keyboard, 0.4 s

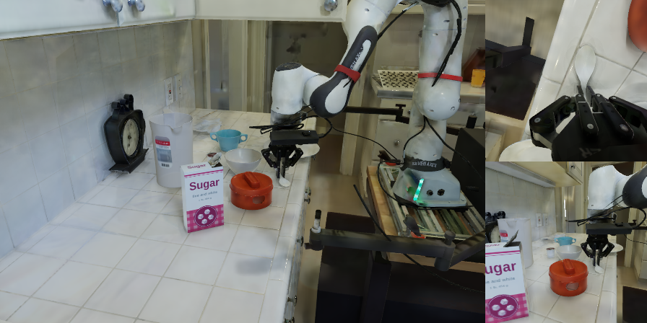R 126 506 1057, -1 100 6, -99 0 -14, 13. Camera 523, 0 40 92, 100 -1 0

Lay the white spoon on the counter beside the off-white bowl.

> x13
